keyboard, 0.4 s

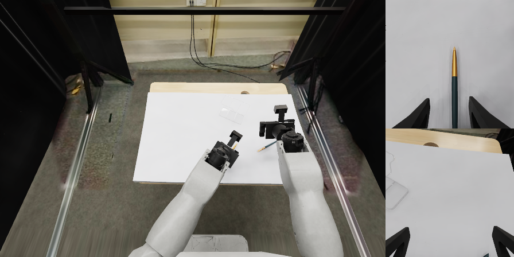R 351 711 443, 7 62 79, 99 -11 1, 89. L 161 784 340, 38 79 48, 78 0 -62, 41. Camera 819, 0 86 51, 100 0 0

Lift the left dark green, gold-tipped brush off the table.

R> x1 L> d1 f7 s1 e1 x7
